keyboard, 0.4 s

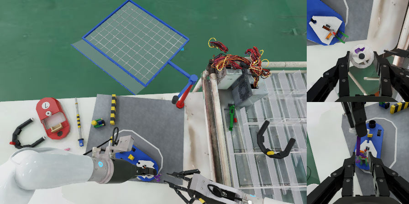R 83 737 -31, -79 57 24, 37 12 92, 23. L 14 740 -10, 54 84 -4, 84 -54 5, 41. Camera 918, 4 94 34, 100 -4 0

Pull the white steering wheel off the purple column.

L> a9 r1 s1 i9 e13 l1 x41
